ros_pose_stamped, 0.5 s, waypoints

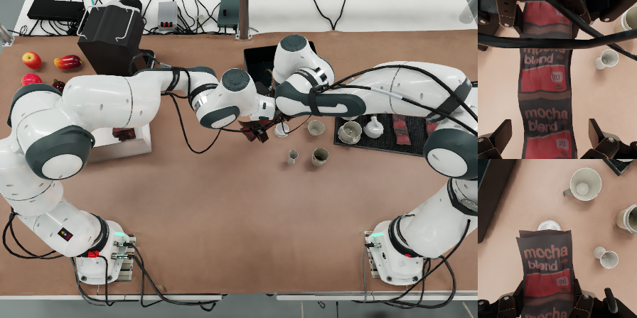R 418 -117 202, 0 0 -100, -82 -58 1, 57. L 350 -25 200, 12 -17 -98, -81 -58 0, 89. Camera -191 18 1187, 40 1 -92, 0 -100 -1
right_pose: {position: {x: 0.4177, y: -0.1171, z: 0.2022}, orientation: {x: 0.888, y: -0.461, z: -0.001, w: 0.003}}
right_gripper: {position: 0.0568}
left_pose: {position: {x: 0.3504, y: -0.0250, z: 0.2000}, orientation: {x: 0.885, y: -0.453, z: 0.095, w: 0.050}}
left_gripper: {position: 0.0892}

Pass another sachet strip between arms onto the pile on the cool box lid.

right_pose: {position: {x: 0.4163, y: -0.1178, z: 0.2032}, orientation: {x: 0.889, y: -0.458, z: -0.001, w: 0.001}}
right_gripper: {position: 0.0172}
left_pose: {position: {x: 0.3486, y: -0.0227, z: 0.1994}, orientation: {x: 0.886, y: -0.452, z: 0.093, w: 0.048}}
